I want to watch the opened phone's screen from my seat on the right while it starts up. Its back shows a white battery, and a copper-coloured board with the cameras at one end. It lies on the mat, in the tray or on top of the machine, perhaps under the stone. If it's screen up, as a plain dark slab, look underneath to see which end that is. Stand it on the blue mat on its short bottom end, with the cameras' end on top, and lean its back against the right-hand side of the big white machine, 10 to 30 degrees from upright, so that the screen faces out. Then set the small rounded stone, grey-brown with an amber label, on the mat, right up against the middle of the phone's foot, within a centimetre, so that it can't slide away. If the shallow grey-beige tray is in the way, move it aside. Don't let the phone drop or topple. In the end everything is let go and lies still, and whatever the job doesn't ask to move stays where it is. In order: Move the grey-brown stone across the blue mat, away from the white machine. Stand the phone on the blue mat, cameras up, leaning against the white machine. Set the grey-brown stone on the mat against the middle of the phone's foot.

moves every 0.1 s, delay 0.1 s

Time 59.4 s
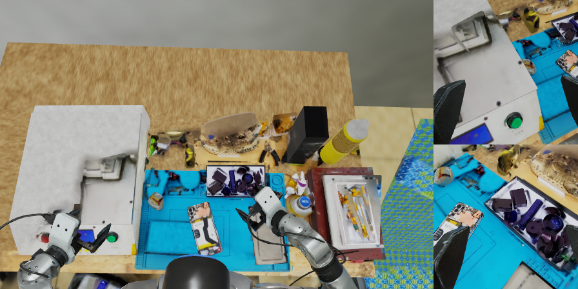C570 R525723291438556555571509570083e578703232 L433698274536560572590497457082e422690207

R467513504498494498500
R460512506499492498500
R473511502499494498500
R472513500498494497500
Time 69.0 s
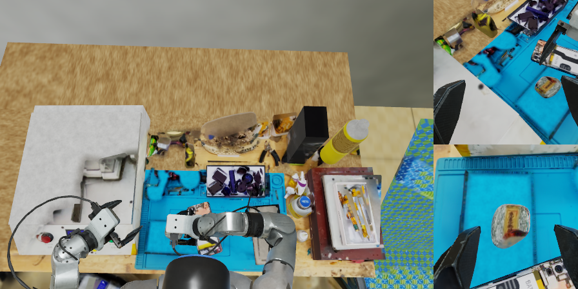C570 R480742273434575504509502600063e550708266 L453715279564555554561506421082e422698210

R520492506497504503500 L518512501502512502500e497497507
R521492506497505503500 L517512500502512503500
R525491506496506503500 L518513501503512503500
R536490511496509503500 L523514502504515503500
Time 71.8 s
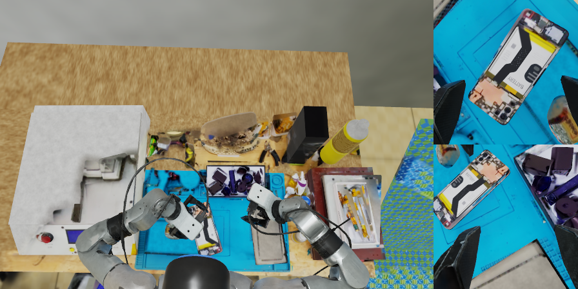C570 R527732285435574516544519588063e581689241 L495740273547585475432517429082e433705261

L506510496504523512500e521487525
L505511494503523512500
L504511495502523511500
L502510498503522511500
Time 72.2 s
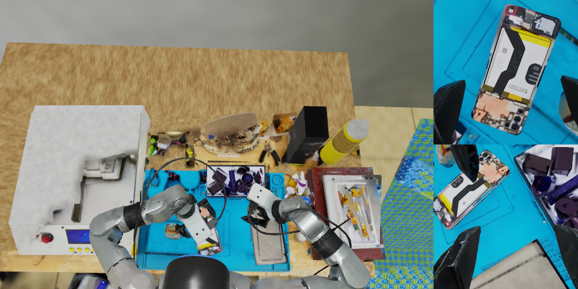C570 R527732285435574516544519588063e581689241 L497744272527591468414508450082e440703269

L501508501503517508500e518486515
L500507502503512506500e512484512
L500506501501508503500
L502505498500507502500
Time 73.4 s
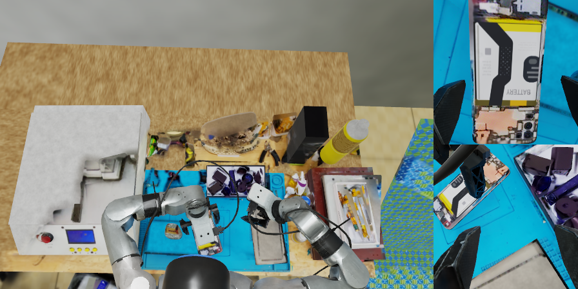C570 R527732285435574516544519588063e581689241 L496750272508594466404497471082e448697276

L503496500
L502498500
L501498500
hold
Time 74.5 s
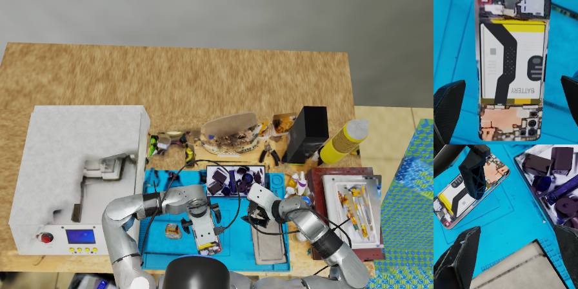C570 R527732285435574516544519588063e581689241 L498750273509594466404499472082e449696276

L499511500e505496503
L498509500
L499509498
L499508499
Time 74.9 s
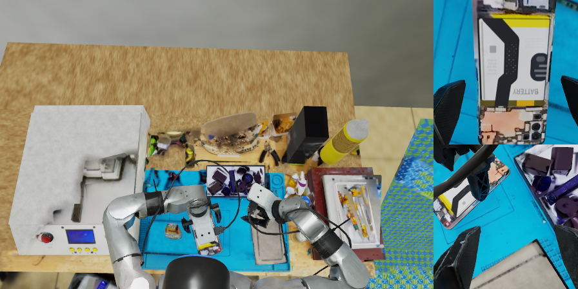C570 R527732285435574516544519588063e581689241 L497753273509594467404499472082e450696276

L499507499
L499509499
L499510500
L499509500
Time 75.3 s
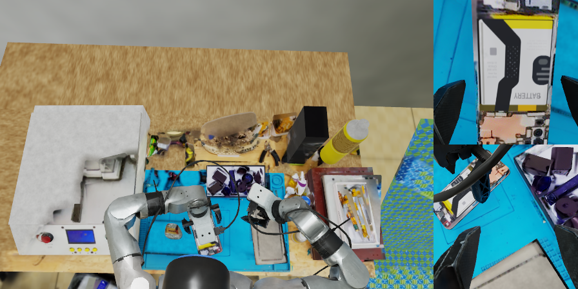C570 R527732285435574516544519588063e581689241 L498754273509593466404499472082e450696277

L498509500e503499501
L498510500e503499501
L498508500
L500500500500500500500
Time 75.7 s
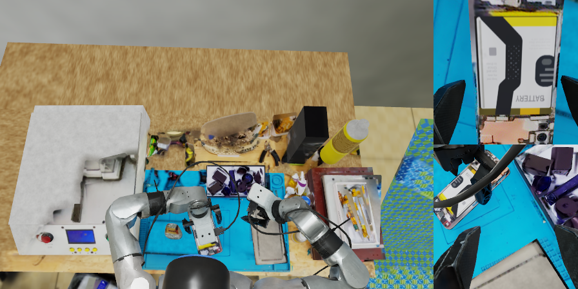C570 R527732285435574516544519588063e581689241 L498756273508594466403499474082e451696277

hold
L500500500
hold
hold
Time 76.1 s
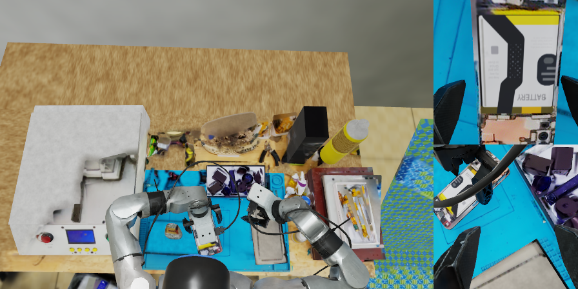C570 R527732285435574516544519588063e581689241 L498756273509594467404500473082e451696277

hold
L499500499500501501460
L499500499500500501460
L499500500500500500460
L499500499500500500460
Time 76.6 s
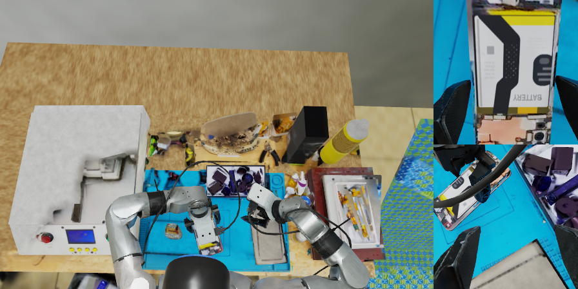C570 R527732285435574516544519588063e581689241 L498755273509594467404499473072e451696277

L499500500500501500460
L500497500
L500492500
L500484500
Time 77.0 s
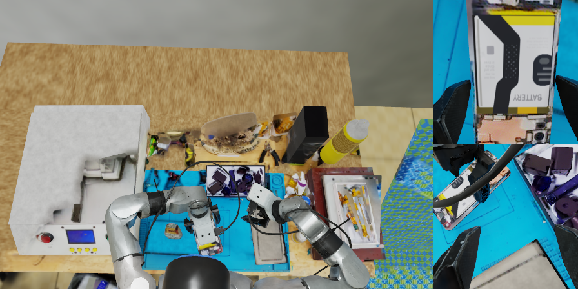C570 R527732285435574516544519588063e581689241 L498755273508594467403499474072e450695277

L501477500
L502479504503503493490
L502485507506507486490
L501488509509510482490
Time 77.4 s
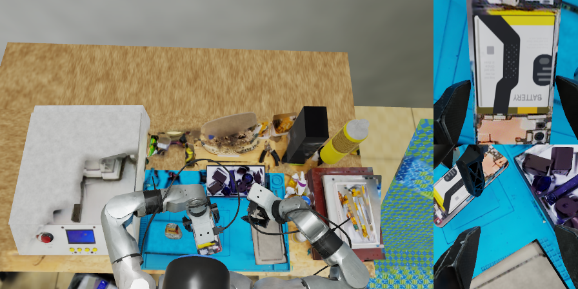C570 R527732285435574516544519588063e581689241 L497748274513594468403505476072e447692276

L501489509512512481490
L502488508512513481490
L502487507512514481490
L502486507512513481490
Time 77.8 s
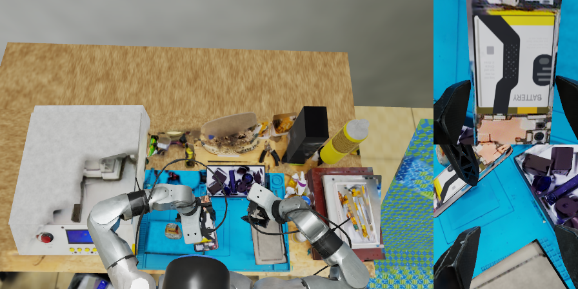C570 R527732285435574516544519588063e581689241 L497745278529593479404528492072e440690273

L501485508512513481490
L501484507512513481490
L501483507513513482490
L500482508513511483490
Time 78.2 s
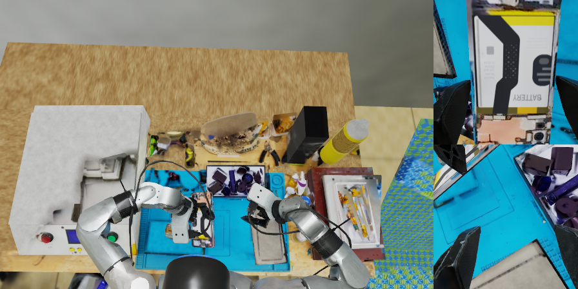C570 R527732285435574516544519588063e581689241 L496740280546588486413548511072e435689269

L501481507513512482490
R489493499497497507519 L501479506513512482490
R478486499494494514519 L499479507513512483490
R471481498491492519510 L499477508513512483490
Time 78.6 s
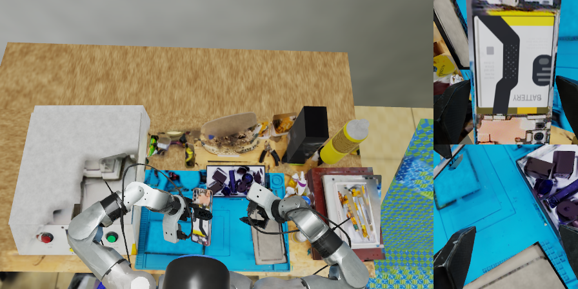C570 R524730285429570513539523589080e580690243 L497733281562578491427561531072e431689265

R472481497489492520500 L499476508513512483490e493506492
R474480496489491520500 L498474508513511483490e493507492
R474479496489491520500 L498471509514511483490
R475478496489491520500 L497469509515511483490
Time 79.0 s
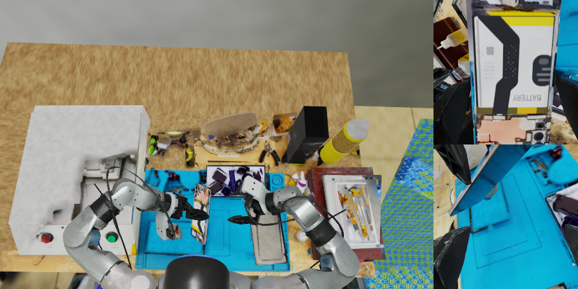C570 R514722284414552497522541588081e577694249 L497725282575566491447568551072e429690262

R475477496489491520500 L496469509514511484490
R477478496489490519500 L494469508514510484490
R477478497489490519500 L493468507514510484490
R481484497492492515500 L493475506512508487490
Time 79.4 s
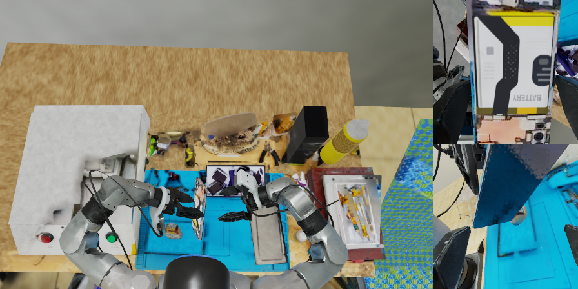C570 R506714283406530481501555583081e573698254 L495715284585552489468567567073e427690260

R485490497494494510500 L495481504509506491490
R488494497497496507500 L496486504507504493490
R489494497498496505500 L496489503505502495490
R491495498498497505500 L497491503504502495490
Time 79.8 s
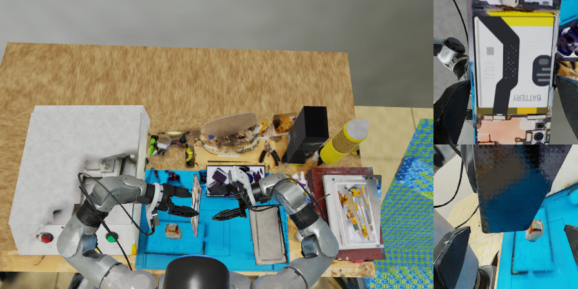C570 R502712283405520476492559580081e570700257 L494710284588546487478563574073e426690259

R491495498498497504500 L497492503503501496490
R491495497498497504500 L497492503504501496490
R491495497499497504500 L497492503504501496490
R493496497499498504500 L498493503503501496490
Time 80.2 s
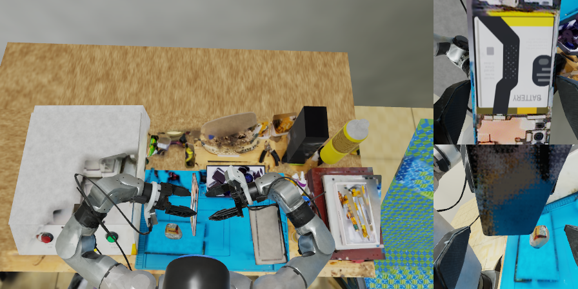C570 R499711282405516473488560579081e568701258 L493708285589543486482562577073e426690259

R495497498499498503500 L499496503502500497490
R497497498 L499497503
R498498498 L499498503
R498497498 L499498503
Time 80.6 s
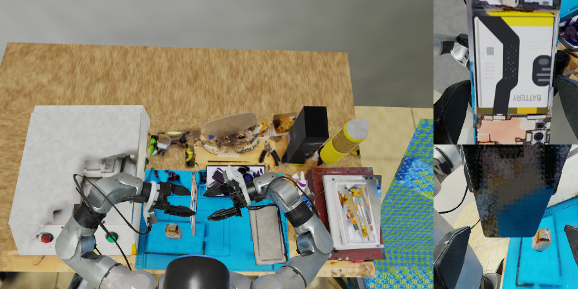C570 R499711282405514472487561578081e568702259 L493707285590542486484561578073e426690258

R498498499 L499498503
R498498499 L499498502
R499498499 L499499501
hold
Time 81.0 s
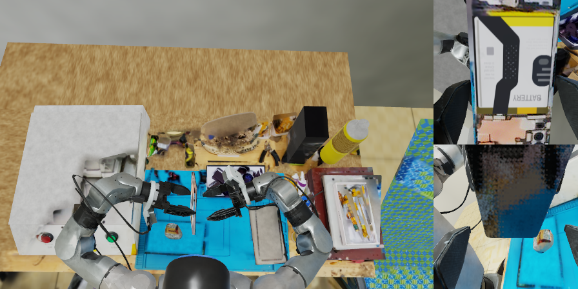C570 R499711282405514472485561578081e567702259 L493707285590541487484561578073e426690258

hold
hold
hold
R494502497
R489504495498500500500
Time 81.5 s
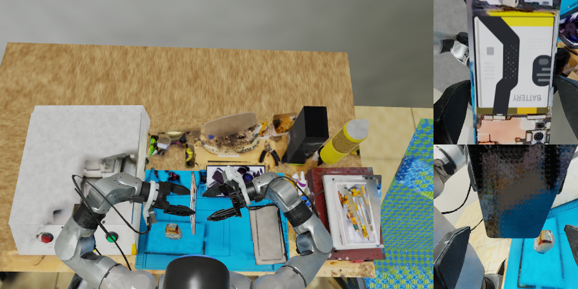C570 R498710282405513471485561578081e567702259 L493707285590541487484560578073e426690258

R490504495
R491505496
R491505497
R490504496
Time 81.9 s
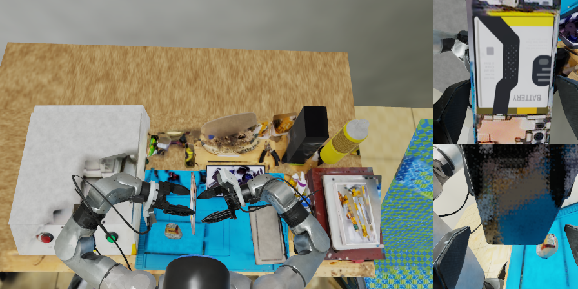C570 R494711280405513471484561577081e566704259 L493707285590541487484561578073e426690258

R494504497
R495503498
R495503498
R494503497
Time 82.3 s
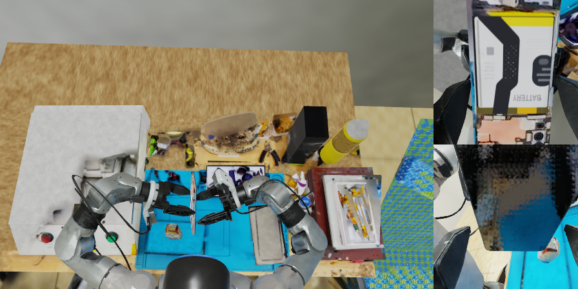C570 R492712279405513471485562577081e565705260 L493707285590541487484561578073e426690258

R494503497
R494503497
R496503498
R498503499
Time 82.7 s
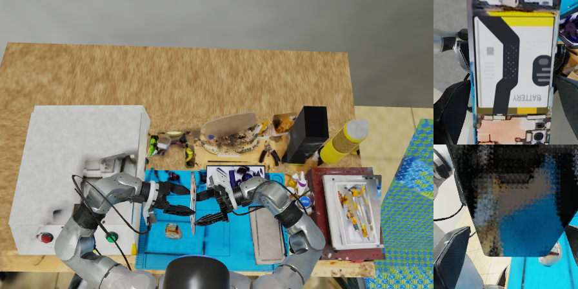C570 R490712279405513471485561577081e564705260 L493707285590541487484561578073e426690258

R500503499499500499460
R500503499499500499460
R500502499499500500460
R500502499499500500460
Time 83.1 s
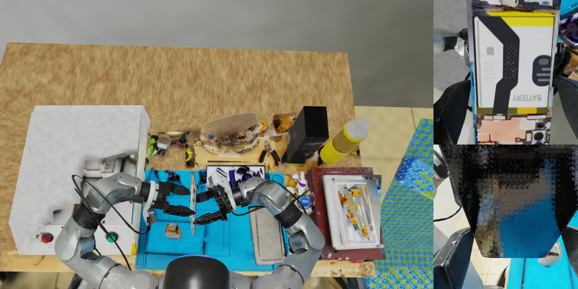C570 R490712279405513471485561577073e564705260 L493706285590540486485561578073e426690258

R500502499499500500460
hold
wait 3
L500499501500500500514
L500499501500500500510
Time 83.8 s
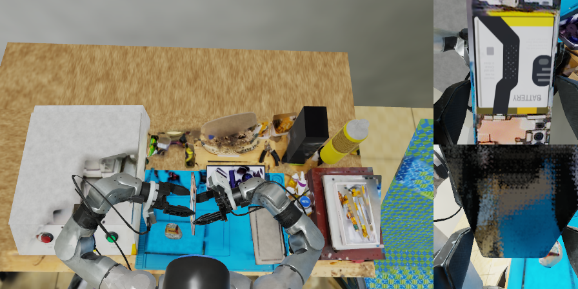C570 R490712279405513471485562577073e564706260 L493707285590541486484561578073e426690258

L500499501500500500509
R500496502 L500501498
R500495502 L500502498
R500496502 L500501498
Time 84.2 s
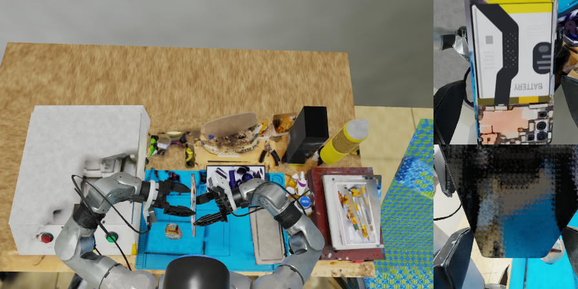C570 R490713278405513471485563576073e564706260 L493706285590541487484560578081e426690258

R500497501
R500498501 L495498499
L489495501
L477491505
